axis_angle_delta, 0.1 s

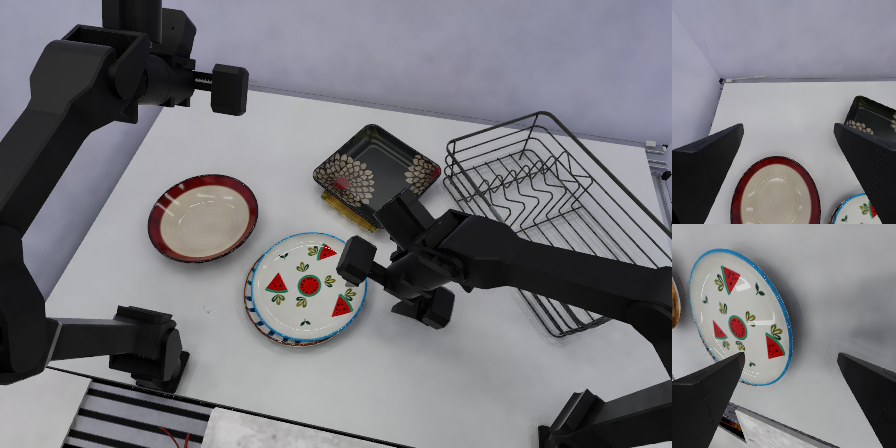R 164 -1 69, 4 44 -90, -13 -89 -44, 86. L 353 304 283, 76 0 -64, -1 -100 -1, 86. Camera -126 7 709, 54 10 -84, 19 -98 1

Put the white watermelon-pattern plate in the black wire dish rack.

right position: 0.2 0.3 -0.4; rotation: -0.30 -0.87 0.40 0.1; gripper: 4.6
